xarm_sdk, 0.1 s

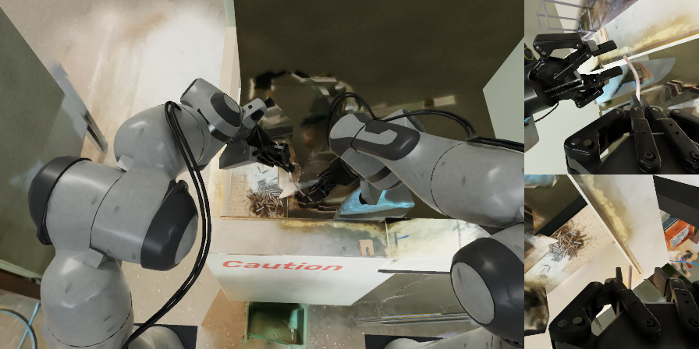R 411 -67 366, -17 56 -81, -78 43 46, 46. L 479 -8 388, -24 -72 -66, 20 62 -75, 5. Camera -6 34 1321, 44 3 -90, 5 -100 -1
right.set_servo_cartesian([411.5, -66.8, 365.8, 150.5, 21.4, -130.2])
right.set_gripper_position(446)
left.set_servo_cartesian([479.0, -8.4, 388.5, -131.0, -0.1, 161.8])
left.set_gripper_position(53)

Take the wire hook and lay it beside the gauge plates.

right.set_servo_cartesian([422.1, -45.4, 355.5, 149.6, 22.8, -129.6])
right.set_gripper_position(444)
left.set_servo_cartesian([480.5, -10.4, 391.1, -130.0, 0.0, 163.2])
left.set_gripper_position(3)
